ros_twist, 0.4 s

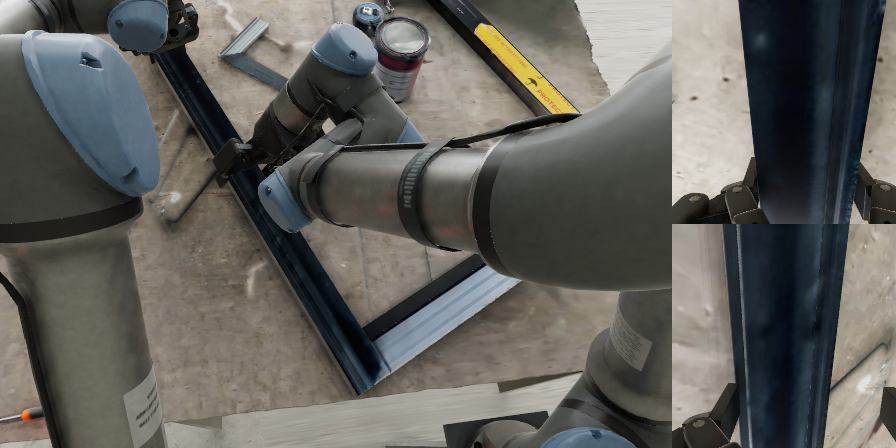R 495 56 42, -9 52 -85, -37 77 52, 87. L 809 193 23, 20 9 -98, -42 91 0, 59. Camera 79 -2 744, 41 -12 -90, -12 -99 7

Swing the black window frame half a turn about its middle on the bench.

right_twist: {linear: {x: 0.011, y: 0.055, z: 0.002}, angular: {x: 0.09, y: 0.05, z: -0.20}}
right_gripper: {position: 0.088}
left_twist: {linear: {x: 0.052, y: 0.005, z: -0.001}, angular: {x: 0.02, y: -0.06, z: -0.18}}
left_gripper: {position: 0.019}
